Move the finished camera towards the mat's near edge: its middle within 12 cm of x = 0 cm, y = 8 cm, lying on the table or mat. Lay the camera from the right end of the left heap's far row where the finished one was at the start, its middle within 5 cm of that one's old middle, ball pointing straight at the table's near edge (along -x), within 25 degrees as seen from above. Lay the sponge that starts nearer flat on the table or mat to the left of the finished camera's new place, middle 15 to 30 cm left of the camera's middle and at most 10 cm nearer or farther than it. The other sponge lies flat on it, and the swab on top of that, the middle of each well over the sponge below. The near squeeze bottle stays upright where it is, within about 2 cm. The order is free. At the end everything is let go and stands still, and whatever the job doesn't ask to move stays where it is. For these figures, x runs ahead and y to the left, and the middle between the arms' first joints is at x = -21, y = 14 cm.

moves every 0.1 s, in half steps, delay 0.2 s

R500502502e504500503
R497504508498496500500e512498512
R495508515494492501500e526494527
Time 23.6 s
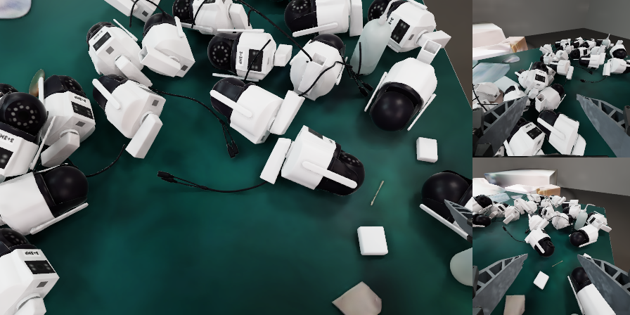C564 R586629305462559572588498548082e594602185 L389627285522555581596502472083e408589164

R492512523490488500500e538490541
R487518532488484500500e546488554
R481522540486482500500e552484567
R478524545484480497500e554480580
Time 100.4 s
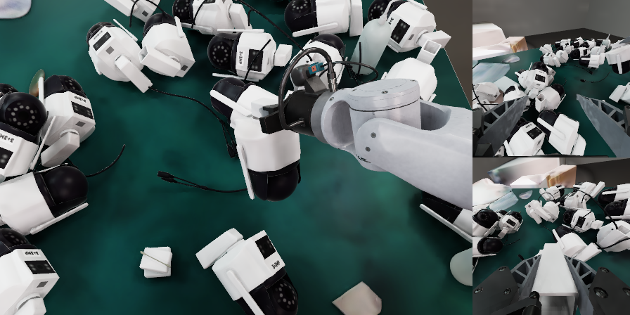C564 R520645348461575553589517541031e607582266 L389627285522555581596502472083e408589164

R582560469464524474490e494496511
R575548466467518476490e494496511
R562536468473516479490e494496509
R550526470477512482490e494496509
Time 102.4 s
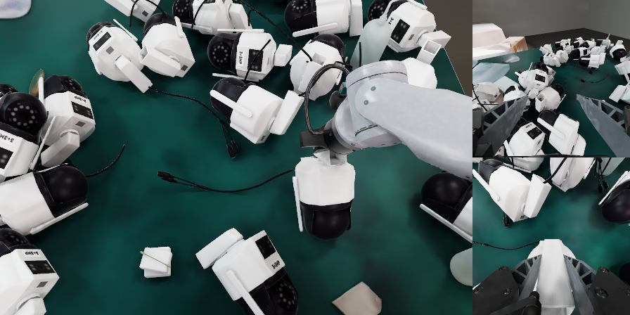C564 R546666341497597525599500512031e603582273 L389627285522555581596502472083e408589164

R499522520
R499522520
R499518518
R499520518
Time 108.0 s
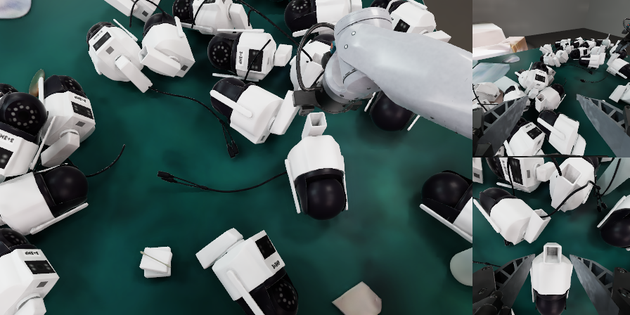C564 R544663359497597524599500512057e593577285 L389627285522555581596502472083e408589164

hold
hold
hold
hold
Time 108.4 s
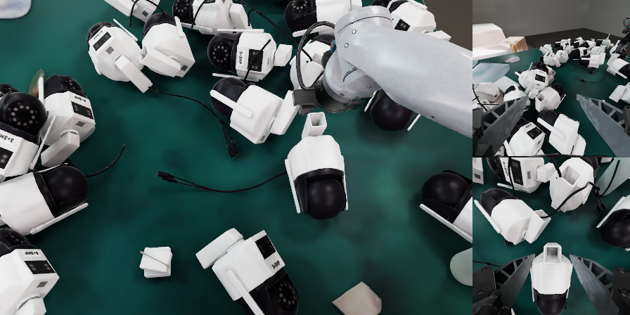C564 R544662359497597524599500512057e593577285 L389627285522555581596502472083e408589164

hold
hold
hold
hold
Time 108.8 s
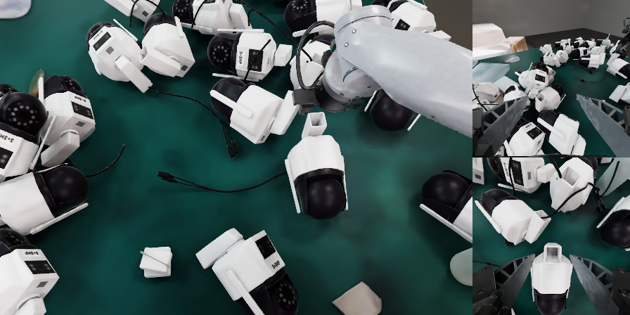C564 R544662359497597524599500512057e593577285 L389627285522555581596502472083e408589164

hold
hold
hold
hold
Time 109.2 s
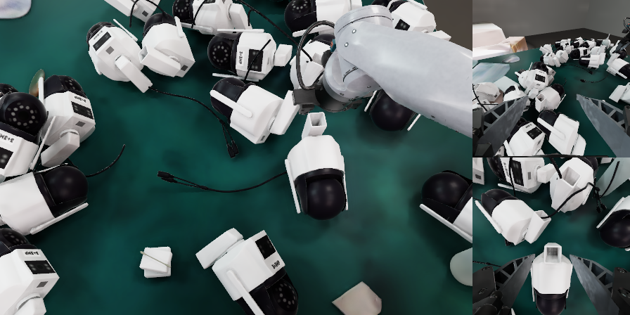C564 R544662359497597524599500512057e593577285 L389627285522555581596502472083e408589164

done
